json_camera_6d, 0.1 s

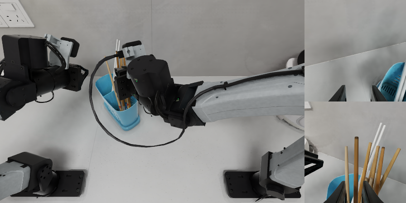R -91 -89 489, -58 -50 64, 82 -36 45, 19. L -224 -94 534, 22 -32 92, 96 21 -15, 28. Camera 572, -1 -56 -83
{"right": {"position": [-0.091, -0.089, 0.489], "rotation": [-0.006, -0.787, -0.617, 0.817, -0.360, 0.451], "gripper": 0.019}, "left": {"position": [-0.224, -0.094, 0.534], "rotation": [0.147, -0.923, -0.357, 0.965, 0.213, -0.154], "gripper": 0.028}}

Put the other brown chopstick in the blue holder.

{"right": {"position": [-0.082, -0.082, 0.485], "rotation": [-0.015, -0.796, -0.605, 0.824, -0.353, 0.443], "gripper": 0.045}, "left": {"position": [-0.224, -0.094, 0.534], "rotation": [0.147, -0.923, -0.356, 0.965, 0.213, -0.154], "gripper": 0.028}}
